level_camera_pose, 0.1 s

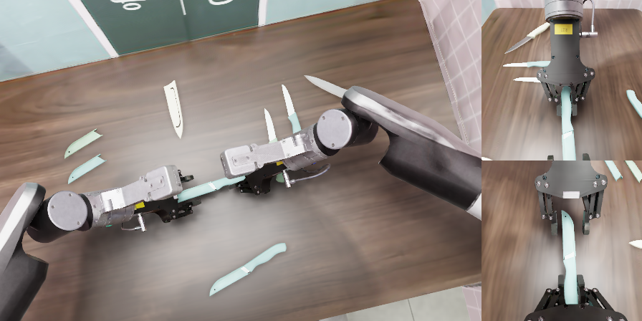R -10 896 110, -67 71 -21, -29 0 96, 17. L -96 891 85, 67 71 21, 30 0 -95, 39. Camera 951, 0 99 16, 100 0 0
R497724277433571479471500596017 L476723271567571521530500405039

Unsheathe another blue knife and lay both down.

R497723278432571480471500596000 L477725272568571521530500405040
